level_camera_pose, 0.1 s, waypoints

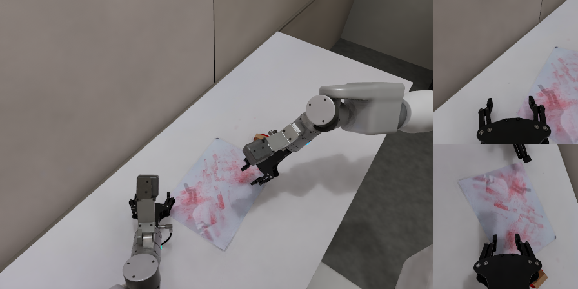R 87 643 396, -53 84 -8, -52 -26 81, 37. L -168 669 344, -14 47 87, 99 10 10, 72. Camera 727, 0 79 61, 100 0 0
R522661349447584492448474581037 L458667336486547587599510510072

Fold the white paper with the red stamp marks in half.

R522665345460591493438478575036 L457669335488550586599509509072
